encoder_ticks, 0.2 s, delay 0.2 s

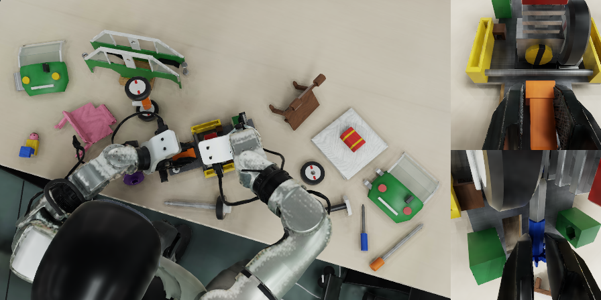R joints -91 -41 96 4 6 26 43, 356 -52 34, 37 13 -92, 73 57 38, 12. L joints -15 34 -18 -23 -18 43 -27, 286 41 28, 54 -68 -50, -79 -62 -1, 22. Camera 55 -128 928, 28 11 -95, 36 -93 0
1013,1584,3140,2097,2113,2349,2536,12,1877,2430,1847,1788,1842,2533,1743,22

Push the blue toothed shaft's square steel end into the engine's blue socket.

1052,1547,3117,2017,2088,2392,2461,0,1877,2430,1847,1788,1842,2533,1743,0
